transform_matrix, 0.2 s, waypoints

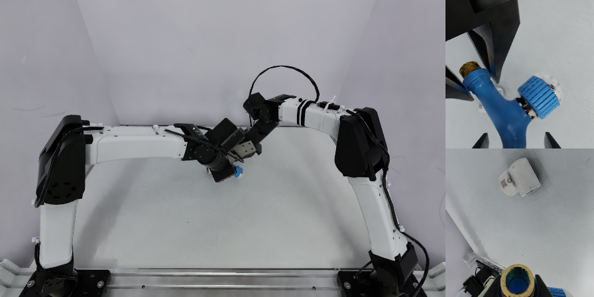R 370 -34 145, -9 61 -79, -27 -77 -57, 27. L 306 -6 151, 53 -27 -80, -82 -41 -40, 49. Camera -186 7 653, 76 0 -65, 0 -100 1
right matrix: 0.959 -0.270 -0.085 0.370 -0.164 -0.775 0.610 -0.034 -0.231 -0.572 -0.787 0.145; gripper: 0.027
left matrix: 0.221 -0.819 0.530 0.306 -0.869 -0.412 -0.274 -0.006 0.442 -0.400 -0.803 0.151; gripper: 0.049

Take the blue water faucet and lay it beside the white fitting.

right matrix: 0.959 -0.271 -0.083 0.369 -0.166 -0.776 0.609 -0.035 -0.229 -0.570 -0.789 0.145; gripper: 0.000
left matrix: 0.223 -0.816 0.533 0.308 -0.870 -0.413 -0.268 -0.007 0.439 -0.404 -0.803 0.152; gripper: 0.048
